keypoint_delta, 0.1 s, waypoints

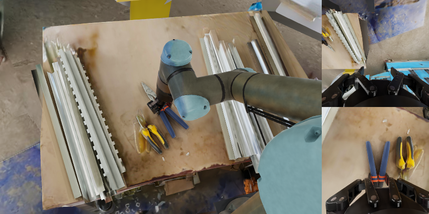R 90 736 381, 0 100 0, -81 0 -59, 44. L -463 335 202, -10 87 47, -98 0 -21, 88. Camera 755, 10 88 46, 99 -11 0

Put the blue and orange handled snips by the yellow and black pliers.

R500502499520500514482500485
